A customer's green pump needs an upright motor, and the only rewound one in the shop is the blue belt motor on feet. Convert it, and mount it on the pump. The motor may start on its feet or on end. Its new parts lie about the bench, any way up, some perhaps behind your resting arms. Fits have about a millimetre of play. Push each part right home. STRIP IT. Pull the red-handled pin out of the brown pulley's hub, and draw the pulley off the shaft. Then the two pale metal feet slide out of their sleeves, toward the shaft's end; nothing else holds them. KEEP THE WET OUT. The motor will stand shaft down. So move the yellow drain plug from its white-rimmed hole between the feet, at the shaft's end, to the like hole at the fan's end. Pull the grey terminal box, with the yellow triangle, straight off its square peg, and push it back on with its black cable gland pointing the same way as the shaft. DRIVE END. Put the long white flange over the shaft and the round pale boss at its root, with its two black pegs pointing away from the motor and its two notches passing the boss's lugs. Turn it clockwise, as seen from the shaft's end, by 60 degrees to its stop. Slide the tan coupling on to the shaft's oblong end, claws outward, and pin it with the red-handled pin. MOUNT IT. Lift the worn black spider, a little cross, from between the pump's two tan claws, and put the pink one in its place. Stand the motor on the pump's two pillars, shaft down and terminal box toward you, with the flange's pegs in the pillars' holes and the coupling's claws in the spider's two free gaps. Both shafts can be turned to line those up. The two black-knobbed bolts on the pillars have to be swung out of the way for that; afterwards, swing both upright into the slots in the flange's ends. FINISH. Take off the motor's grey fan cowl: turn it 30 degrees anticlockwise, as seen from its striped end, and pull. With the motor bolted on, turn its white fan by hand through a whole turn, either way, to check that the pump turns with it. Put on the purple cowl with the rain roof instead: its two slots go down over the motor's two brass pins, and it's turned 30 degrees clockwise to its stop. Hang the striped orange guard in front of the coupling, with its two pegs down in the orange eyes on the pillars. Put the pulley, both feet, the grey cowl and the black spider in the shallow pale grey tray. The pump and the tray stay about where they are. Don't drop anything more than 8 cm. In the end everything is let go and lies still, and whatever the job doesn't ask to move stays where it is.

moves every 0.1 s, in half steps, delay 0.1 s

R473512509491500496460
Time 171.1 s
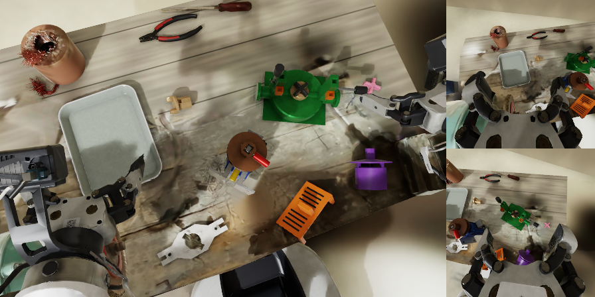C577 R569611302466560572591501542121e658613241 L458602269489556582599498515120e421606163

R446522518484500490460
R429524520481498489460
R430520522481498489460e442440554
R436520523480498487460
R437518527482500487473
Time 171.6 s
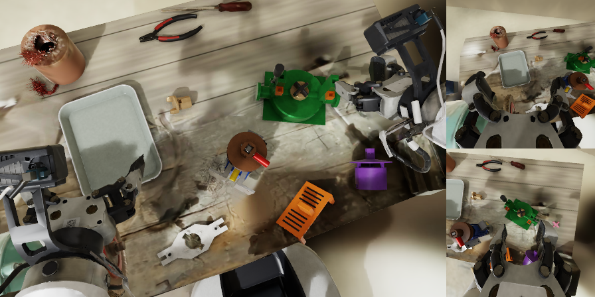C577 R556617306471573561590500543056e645607252 L458602269489556582599498515120e421606163

R435522522480500487489
R435522522480500487500
R442518522483500488500
R461512515489500492500
R473514513494500496500
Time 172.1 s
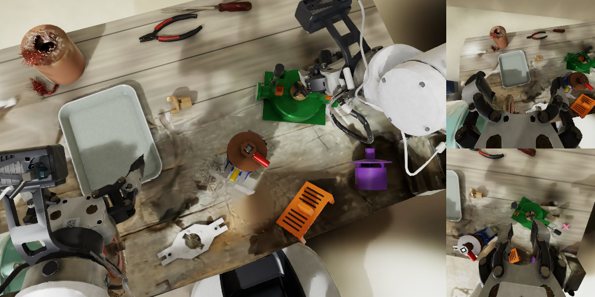C577 R541623311479585548590498543038e629596260 L458602269489556582599498515120e421606163

R478520513494500496500e478478504
R479524511494500496500e479472504
R487514513496500496500
R487510511
R488510508
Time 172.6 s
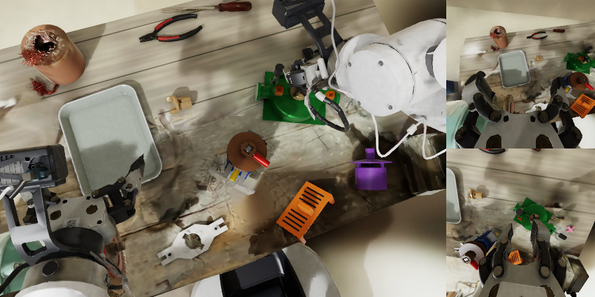C577 R536627314481588544590498544038e623592262 L458602269489556582599498515120e421606163

R489510505497500499500e491476500
R491512504e490468498
R496504509500500496500
R492506506
R493504504
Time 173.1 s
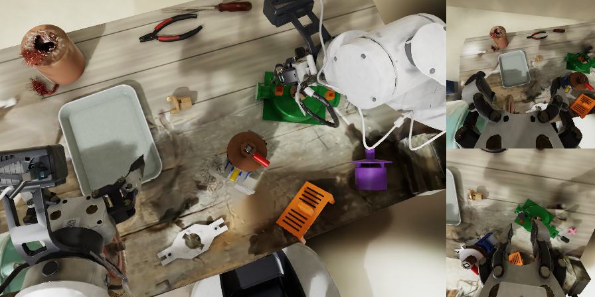C577 R533630315482589542590498544038e620588262 L458602269489556582599498515120e421606163

Re497484499
Re501484497
R504498503
hold
hold
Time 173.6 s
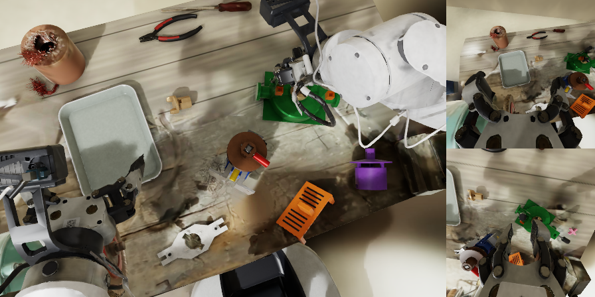C577 R533630315482589542590497544038e619587262 L458602269489556582599498515120e421606163

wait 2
R496520509
R489540519
R484550517
R479546515497502499500
R469530509e466500504
R462518501e462492504
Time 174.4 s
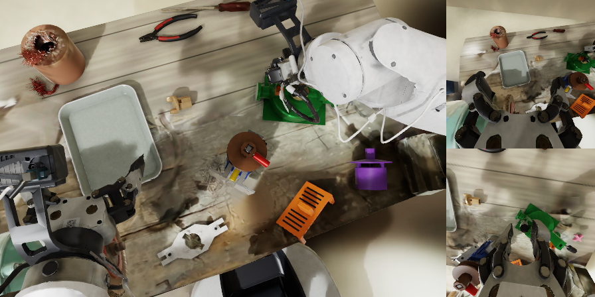C577 R529638319482589542590498543038e615590263 L458602269489556582599498515120e421606163

R465510502
R470512504
R475516504
R485514501
R488514499
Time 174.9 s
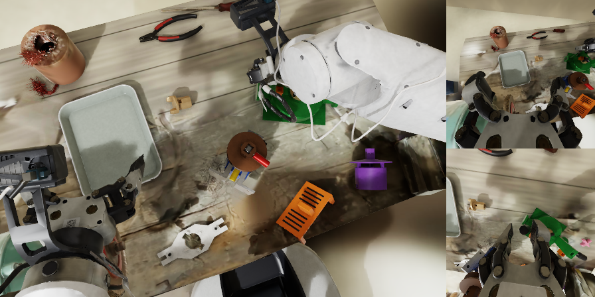C577 R522641320482589542590498543038e608590263 L458602269489556582599498515120e421606163

R491514500
R488516499
R488516499
R488516499
R488514499
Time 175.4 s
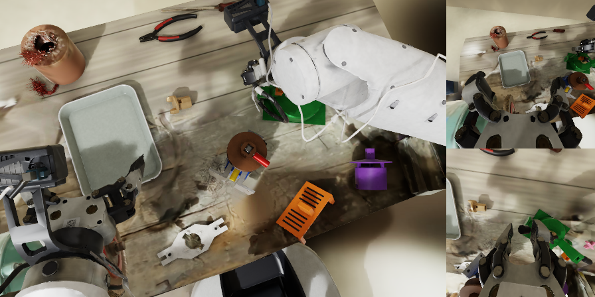C577 R520643321482589542590498543038e606591263 L458602269489556582599498515120e421606163

R493510499
R497506499
R499504498
R499504498
R499504498
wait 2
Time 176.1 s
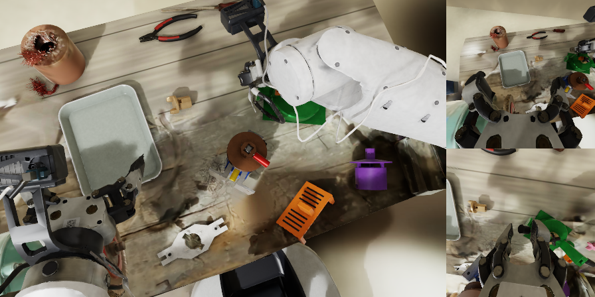C577 R519644321482589542590498543038e605591263 L458602269489556582599498515120e421606163

hold
hold
R517466485498496496500
R534430470496494496500
R546432484494486492500
R550462497490476485500
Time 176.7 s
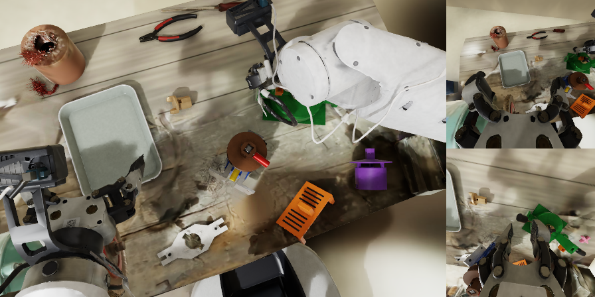C577 R523638316484591538588496548038e608587263 L458602269489556582599498515120e421606163

R554488504487476482500
R551492508487476482500e504462491
R550494506486476485509e502462490
R552490510487476484509
R551492508486474485506
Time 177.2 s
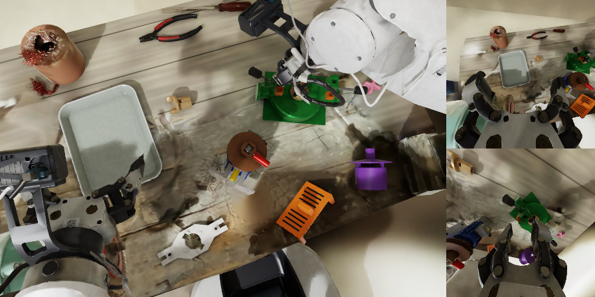C577 R535636315490597522572491569043e609580261 L458602269489556582599498515120e421606163

R547494505485474487500
R547500505483474488500e487476493
R547508505483474488500e480462487
R537516511493486490500
R519522511498496496500
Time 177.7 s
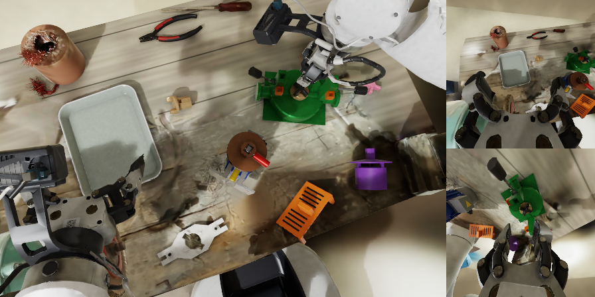C577 R546637315498600506552496585046e607576260 L458602269489556582599498515120e421606163

R505526502
R507526501e496488496
R507520501499498498500e493482495
R511510504
R504508503
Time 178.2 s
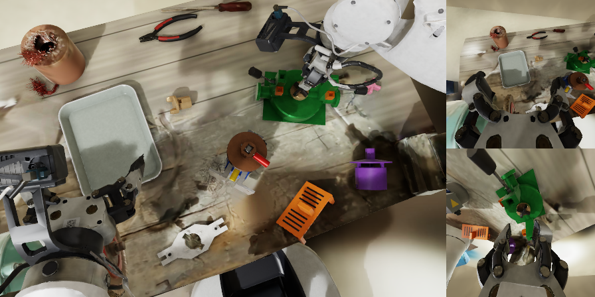C577 R548643316499600504550497587046e606574260 L458602269489556582599498515120e421606163

R504510503
R505512502498498501500e491488496
R504512500e488484495
R507500505
R503494505
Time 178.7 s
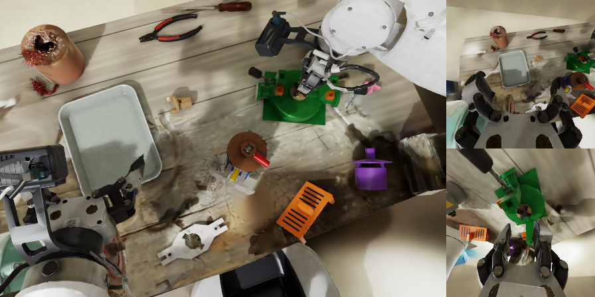C577 R549647316499600503549498587046e605573259 L458602269489556582599498515120e421606163

R499494503
R499496503
R501496502
R501496502
R501496502
R501496502
R501496502
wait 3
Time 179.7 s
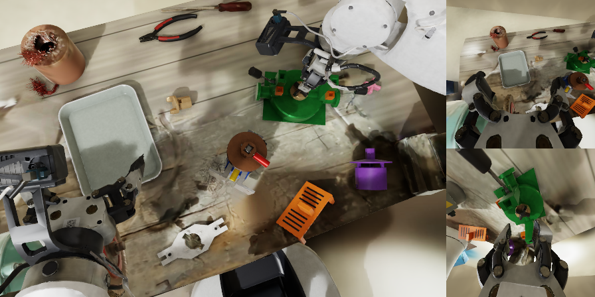C577 R549646316499600504549497587046e605573259 L458602269489556582599498515120e421606163

hold
R500516500
R501532502
R504542498
R503538496
R501530497e488500499
R502518499e487494497
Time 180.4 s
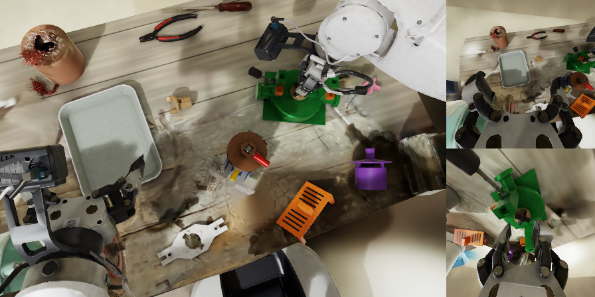C577 R549652316498600504549498587046e605575260 L458602269489556582599498515120e421606163

R503512501
R500512500
R499516498
R501520497
R501520497
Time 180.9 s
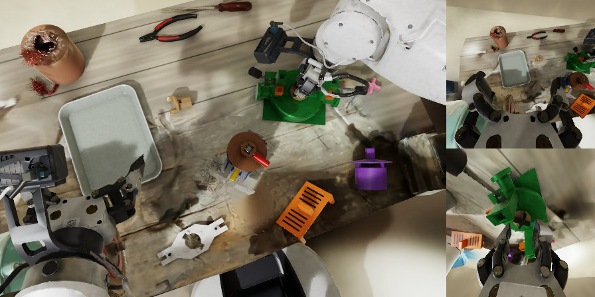C577 R549655317498600504549497587046e603574260 L458602269489556582599498515120e421606163

R501516497e488498499
R499510498501500497492e489494496
R500502500501500497492
R500500500500500500484
R500502500500500500484
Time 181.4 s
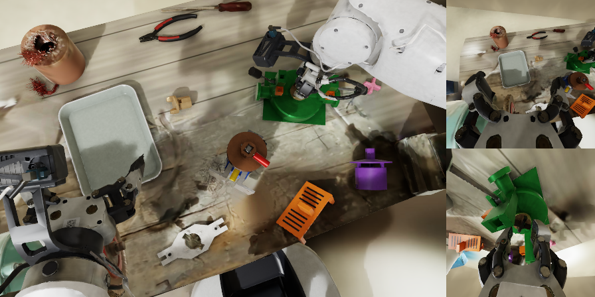C577 R549658316499600504549497587038e602574259 L458602269489556582599498515120e421606163

R499502498500500500484
R499502498500500500492
R499502498500500500492
R499502498500500500492
hold
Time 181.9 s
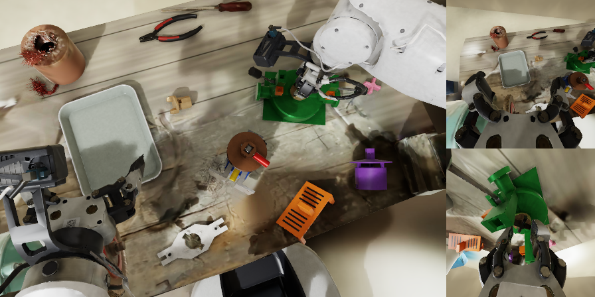C577 R549658316499600504549497587037e603574259 L458602269489556582599498515120e421606163

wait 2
R500470500 L484490521496502500467
R500440500 L467480541490504498467
R499420503 L459472552489502496478
R496444506 L473480536493500499495e500466522
R490446503 L474480538493502499500e499458521
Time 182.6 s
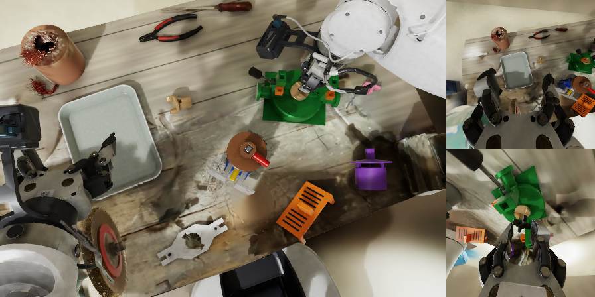C577 R550648316499600504549497587037e603570258 L453599276491561579599498513088e422605170

R485436496501498502490 L458474546491502500500
R479422497 L455470554490502498500
R458446492501492506490e475476486 L460472554487502497500
R436472485503488510490e467484488 L460472554487502497500e514452546
R431486483503488510490 L460470554490502498500e516444541
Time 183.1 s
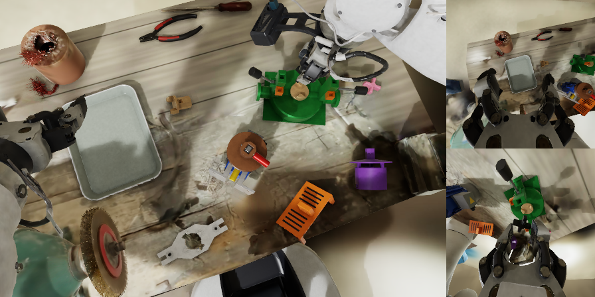C577 R543635314495600503546499589037e599566256 L444594288494569572600498510088e424597180

R456490488501494506490 L469476536
R453492486502494508490 L491488513
R441494480503492510490
R428494471501488511490 Le496474487
R453496481501492506490 Le495468485
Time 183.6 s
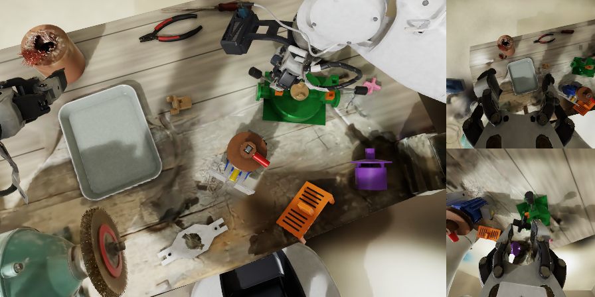C577 R528633310487599505539501592037e594565254 L440591294495571570600498509088e426591184

R453500481501494506490 L490496498
R441502476503492510490e475492490 L496498500
R430504468503490510490e471494488
R462500481502494504490 Le497480490
R458502479501496506490 Le498476487
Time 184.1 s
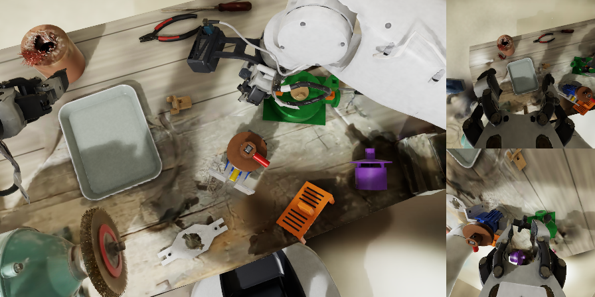C577 R515634304480598505532502595037e588565253 L440591294495571570600498509088e425587182

R444506472503496510490 L495498498
R432510463503492510490
R456508475503494505490
R459510476503496505490
R447514471504496509490 Le500480491
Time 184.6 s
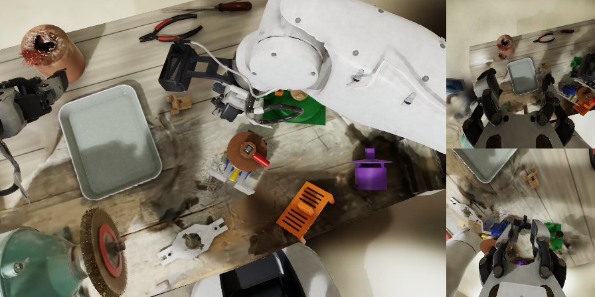C577 R502635298473596506529502596037e584565251 L439591294494571570600498509088e425584181

R436516461503494510490 Le499478489
R460512473503496505490 L495496498
R459514476504498507490
R448520472504500509490
R438526462504498509490
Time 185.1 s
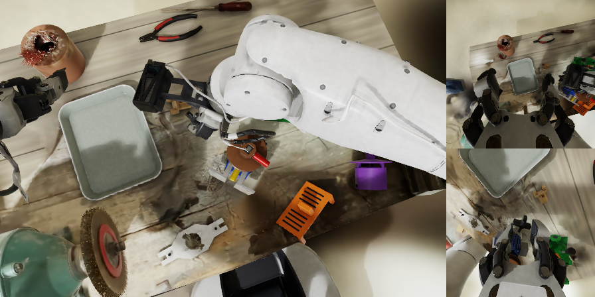C577 R490638291465593509527501596037e581566250 L439591294494571570600498509088e424582179

R460518473503498505490e488518504
R462520477504500507490e492520506 Le501482493
R448526472504504512490 Le501480493
R441536462504502512490 L496498500
R462526472502500508490
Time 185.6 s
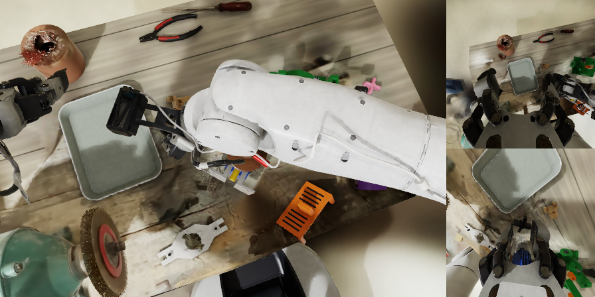C577 R477644284457589513528499596037e576569250 L440591294495571570600498509088e424580178

R464526478504502507490
R453530477505506511490
R445540462504504512490e477538503
R464530473504502507490e487534506
R474532479501502506490 Le502484495
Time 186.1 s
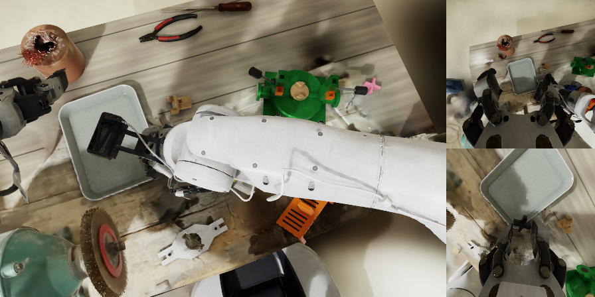C577 R466651278450585519532497595036e572575250 L439591294494571570600498509088e424579178

R477534485 Le502484495
R481538485499500503490 L495498498
R485526492502502504490
R494522501
R497522499e502526508
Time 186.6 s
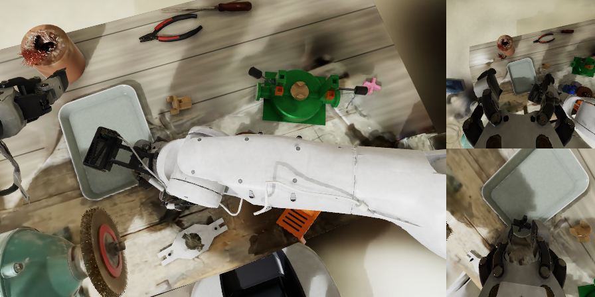C577 R461658275447582521533498594036e569580250 L439591294494571570600498509088e425578177

R500520500e503528510
R499516498
R501514502 Le503488496
R500514504 Le502486495
R500514504
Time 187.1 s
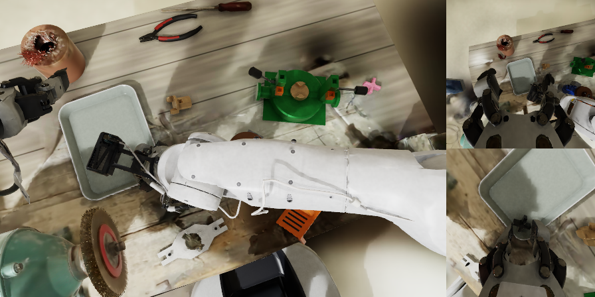C577 R461663275447582520533498594036e569585251 L440591294495571570600498509088e425577177

R499510503
R500506500
Re504510504
R499502503500500500514e504510504
R500502500498500501513
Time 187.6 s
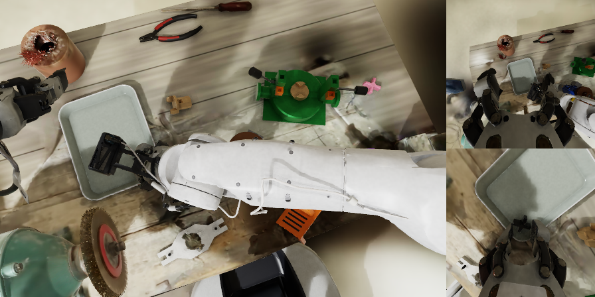C577 R461664275447582521533497594037e569586251 L439591294494571570600498509088e425576176

R501500502500500500510
hold
hold
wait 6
R510456506497502499500
R519416511495504498500
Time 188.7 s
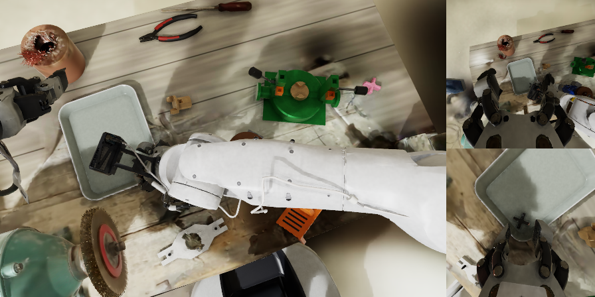C577 R461664275448583520533498594048e570586252 L439591294494571570600498509088e425576176

R536418527490510498500
R551450530487512496500
R560468535486512494500e548490521
R535478521492508497500e532500515
R535480521490510498500
